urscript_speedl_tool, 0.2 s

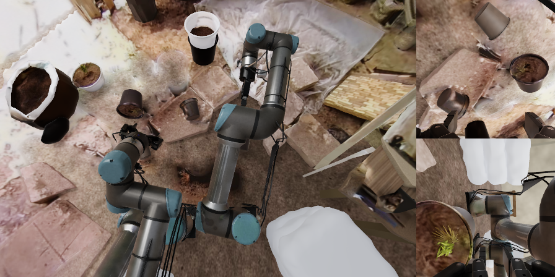R 168 875 440, -15 22 -96, -6 -97 -22, 26. L -244 767 268, 0 78 62, -90 -27 34, 88. Camera 1095, 0 96 29, 100 0 0

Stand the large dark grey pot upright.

speedl(in_tool([-0.003, -0.027, 0.001, -0.08, 0.08, -0.05]), a=5) # right
rq_move(178) # right
speedl(in_tool([0.012, 0.029, 0.026, -0.04, -0.11, 0.29]), a=5) # left
rq_move(0) # left
